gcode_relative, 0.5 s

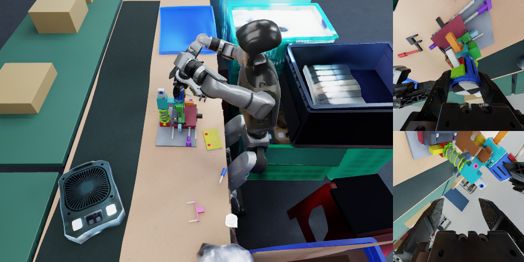R 319 -178 181, 60 75 -28, -37 57 73, 65. L 288 -36 207, 23 -14 -96, 59 81 2, 46. Camera 260 737 948, -3 -61 -79, -100 5 0

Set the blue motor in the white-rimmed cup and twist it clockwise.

T1 G91 G1 X0.0 Y0.0 Z0.0 A0.0 B0.0 C0.0 S66.3
T2 G91 G1 X-1.2 Y0.2 Z0.8 A0.2 B-0.2 C-0.3 S56.1
